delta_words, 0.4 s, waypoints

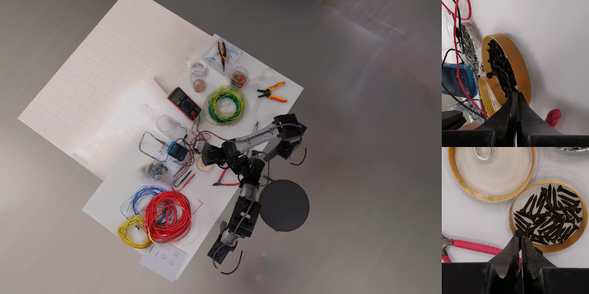R -21 1276 175, -41 91 8, 31 6 95, 2. L 38 1328 174, -49 51 70, 40 85 -34, 0. Camera 1351, 0 98 18, 100 0 0

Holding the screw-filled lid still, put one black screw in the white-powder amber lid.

R left 62 down 11 near 1 tipnear 1 tipleft 3 close 2 L down 14 near 8 tipnear 3 cw 1 tipright 1
